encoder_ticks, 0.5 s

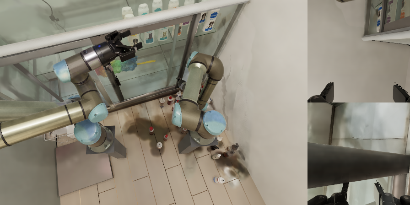R joints 67 7 99 -241 -65 -120, 606 -290 330, 75 14 -64, -60 -26 -76, 39. L joints 26 -130 147 -198 -86 -4, 296 43 1169, 50 -86 0, 86 50 -9, 87. Camera -210 6 1642, 41 -3 -91, -7 -100 0
2809,2128,3171,-694,1310,677,39,2340,567,3725,-203,1068,2001,87

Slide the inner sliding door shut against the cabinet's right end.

2767,2119,3163,-669,1335,639,39,2340,567,3725,-203,1068,2001,88
